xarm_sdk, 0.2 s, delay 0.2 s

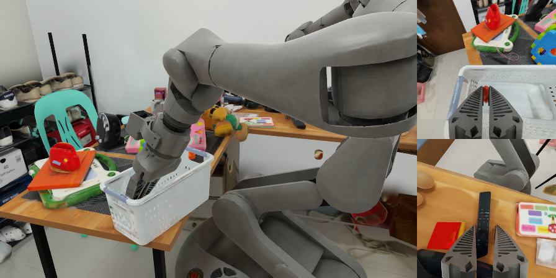R 378 -454 22, -18 24 -95, 78 63 1, 55. L 392 456 70, 47 12 -87, 3 -99 -12, 16. Camera -112 841 489, 55 -73 -40, -80 -60 -1
right.set_servo_cartesian([378.3, -454.1, 21.9, 179.1, -17.4, 129.2])
right.set_gripper_position(389)
left.set_servo_cartesian([392.3, 455.7, 69.9, -172.2, -28.3, -2.0])
left.set_gripper_position(110)

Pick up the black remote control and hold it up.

right.set_servo_cartesian([379.3, -452.4, 22.5, 179.2, -17.4, 129.3])
right.set_gripper_position(0)
left.set_servo_cartesian([393.7, 459.6, 49.5, -172.8, -23.2, -1.5])
left.set_gripper_position(0)
